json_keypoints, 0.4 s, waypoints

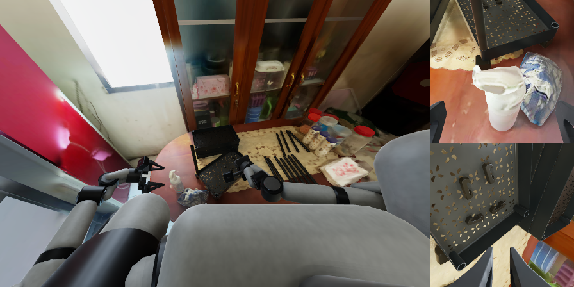R 425 -58 165, 69 18 -70, 60 40 69, 13. L 351 317 173, 26 -83 -50, -95 -30 0, 89. Base. Camera 65 60 691, 70 1 -72, 1 -100 0
{"right": {"points": [343.0, -79.6, 249.6, 415.5, -64.9, 153.6, 435.4, -51.6, 176.4]}, "left": {"points": [320.3, 415.7, 232.8, 299.5, 300.1, 173.1, 403.4, 332.9, 172.8]}, "base": [0.0, 0.0, 0.000]}

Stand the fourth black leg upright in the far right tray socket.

{"right": {"points": [371.6, -182.6, 248.6, 442.6, -163.8, 152.2, 466.9, -165.2, 175.7]}, "left": {"points": [320.4, 415.7, 232.8, 299.5, 300.2, 172.8, 403.5, 332.8, 172.7]}}
